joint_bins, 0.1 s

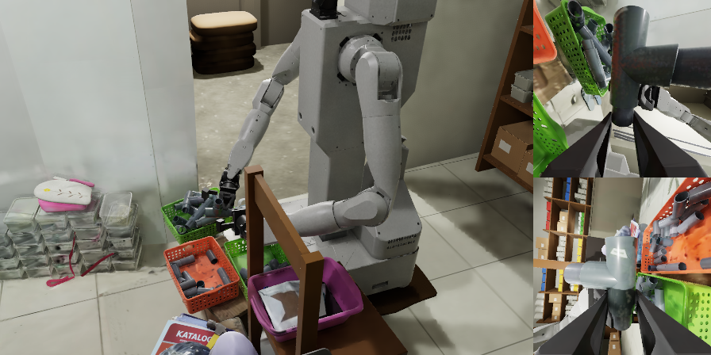R joints -17 -38 64 76 -105 -16 37, 460 -23 217, 38 92 -8, 11 -13 -98, 38. L joints 7 30 -44 -78 81 43 31, 422 -3 213, 9 -97 -24, -9 -25 96, 30. Torso joints -533. Base. Camera 791 1455 1411, -27 -78 -56, -95 32 0

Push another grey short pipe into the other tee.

128 128 128 128 128 128 128 0 127 128 128 127 128 128 128 0 128 128 128 128
